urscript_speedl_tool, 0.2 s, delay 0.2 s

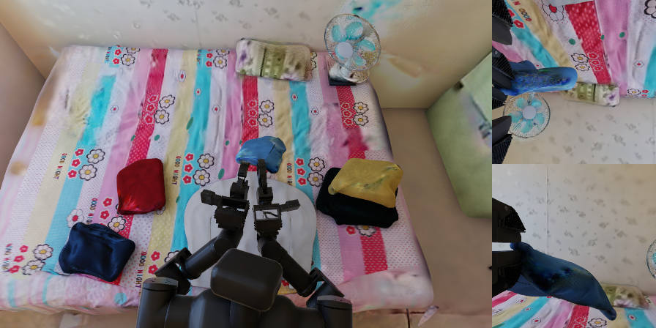R 80 1005 562, -8 -7 99, -3 100 7, 9. L 28 1006 528, 25 37 90, 0 -92 38, 82. Camera 1325, 2 87 49, 100 -2 0

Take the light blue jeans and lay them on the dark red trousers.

speedl(in_tool([0.000, 0.000, 0.000, 0.00, 0.00, 0.00]), a=5) # right
rq_move(255) # right
speedl(in_tool([0.003, -0.008, 0.080, 0.00, 0.01, 0.11]), a=5) # left
rq_move(0) # left
